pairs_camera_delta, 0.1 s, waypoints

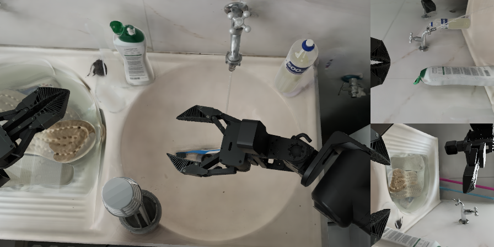R -28 25 816, -90 -14 41, 25 -94 23, 73. L -218 -54 738, 74 -61 27, -67 -72 20, 0. Camera 997, 0 -23 -97

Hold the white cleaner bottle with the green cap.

R: position x=-2 y=-6 z=+4 rotation rx=-0.1 ry=+0.1 rz=+3.3 grip=+22 | L: position x=+6 y=-19 z=+4 rotation rx=-1.3 ry=-1.9 rz=-1.4
